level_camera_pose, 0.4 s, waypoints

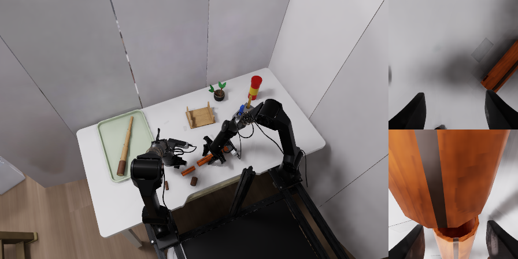R 63 1276 626, -42 87 -26, 53 0 -85, 48. L -106 1225 568, 16 98 9, 94 -13 -31, 47. Camera 1292, 0 85 53, 100 1 0
R516819407458587474553500415048 L473806392516598509594487469047

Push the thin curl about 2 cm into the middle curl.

L482809389518598511568496427046
